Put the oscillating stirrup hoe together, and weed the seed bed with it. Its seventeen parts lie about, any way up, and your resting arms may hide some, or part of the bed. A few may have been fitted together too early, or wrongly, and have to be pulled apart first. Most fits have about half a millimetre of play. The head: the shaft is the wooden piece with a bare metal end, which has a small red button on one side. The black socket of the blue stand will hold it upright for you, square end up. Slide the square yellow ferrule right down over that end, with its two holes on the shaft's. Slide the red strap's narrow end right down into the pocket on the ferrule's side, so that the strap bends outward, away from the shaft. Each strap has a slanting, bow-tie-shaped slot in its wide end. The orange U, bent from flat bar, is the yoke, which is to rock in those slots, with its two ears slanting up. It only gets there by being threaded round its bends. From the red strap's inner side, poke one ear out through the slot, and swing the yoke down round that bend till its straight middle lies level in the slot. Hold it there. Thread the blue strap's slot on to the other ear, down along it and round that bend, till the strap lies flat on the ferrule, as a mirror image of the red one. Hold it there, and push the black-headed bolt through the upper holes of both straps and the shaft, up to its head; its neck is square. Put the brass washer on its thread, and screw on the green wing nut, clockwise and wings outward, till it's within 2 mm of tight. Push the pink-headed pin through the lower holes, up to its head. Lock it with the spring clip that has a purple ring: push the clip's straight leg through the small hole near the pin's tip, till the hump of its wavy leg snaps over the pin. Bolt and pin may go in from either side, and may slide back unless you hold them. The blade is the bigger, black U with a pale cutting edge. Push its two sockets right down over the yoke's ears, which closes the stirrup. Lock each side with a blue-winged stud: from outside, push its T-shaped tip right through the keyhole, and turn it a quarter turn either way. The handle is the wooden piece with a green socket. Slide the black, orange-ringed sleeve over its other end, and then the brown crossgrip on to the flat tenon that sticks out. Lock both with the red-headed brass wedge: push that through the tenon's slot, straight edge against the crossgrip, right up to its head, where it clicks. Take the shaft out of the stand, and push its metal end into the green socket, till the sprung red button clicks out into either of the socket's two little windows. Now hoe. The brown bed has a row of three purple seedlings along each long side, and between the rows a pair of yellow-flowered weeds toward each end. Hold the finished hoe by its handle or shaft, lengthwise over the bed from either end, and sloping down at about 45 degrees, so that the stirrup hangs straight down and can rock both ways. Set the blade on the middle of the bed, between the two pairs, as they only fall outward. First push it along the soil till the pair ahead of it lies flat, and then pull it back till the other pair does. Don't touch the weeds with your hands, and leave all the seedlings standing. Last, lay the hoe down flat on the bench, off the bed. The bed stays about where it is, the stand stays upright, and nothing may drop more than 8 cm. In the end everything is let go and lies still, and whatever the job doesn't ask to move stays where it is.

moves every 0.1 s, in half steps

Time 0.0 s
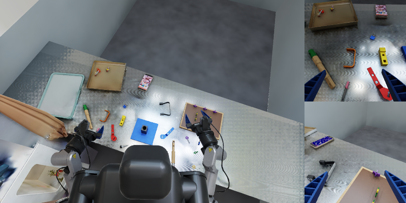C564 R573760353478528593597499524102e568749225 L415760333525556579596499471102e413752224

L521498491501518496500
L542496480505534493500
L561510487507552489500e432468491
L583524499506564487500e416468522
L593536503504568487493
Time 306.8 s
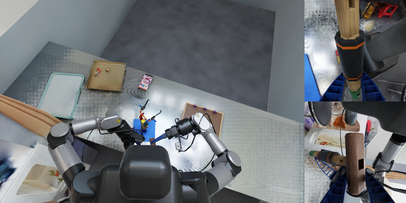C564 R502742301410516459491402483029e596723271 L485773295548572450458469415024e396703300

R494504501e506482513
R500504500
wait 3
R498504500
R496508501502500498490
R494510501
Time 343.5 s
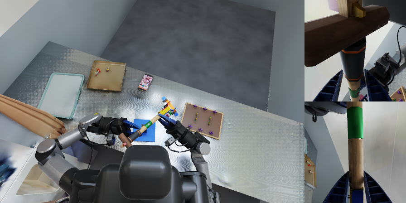C564 R511716333421468552539408503024e572748228 L489705307589464472516582445038e382713282

L467518513
L464520515
L466518515
L481512511
L497506505
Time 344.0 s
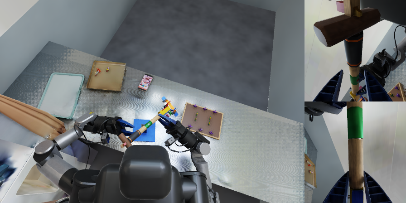C564 R511716333421468552539408503024e573748229 L482709309589464472516582445038e381712281

hold
hold
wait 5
R518490500507500481490 L495502519
R538480499515498460490 L487504538
R557468502528496440490 L486504546
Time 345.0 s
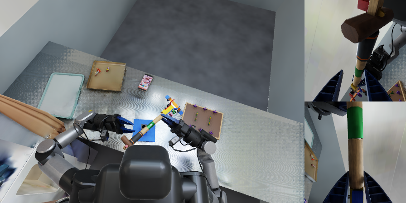C564 R516714332415481549520402496024e582743232 L481710314589464472516582445038e383713283

R565466503537494430490 L489506548500498500500
R570466510541492430490 L490508548498498502500
R571468514543492431490 L490510546499498504500
R569470519547490435490 L492510544499496504500
R568470521548488439490 L494512543499496504500
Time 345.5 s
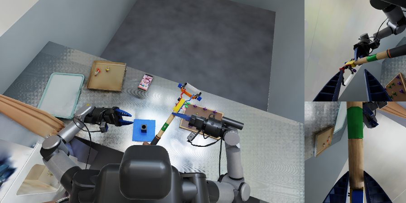C564 R533708334410519540463417459024e602725245 L478712326591466476515581444038e387714288

R564472525548486441490 L497516539497494506500
R560474528551486442490 L501516536497494506500e511510507
R557478530551484444490 L502520530495494509500e506510501
R555480531551482444490 L504520526495492509500
R549484532551482444490 L509524521495490511500
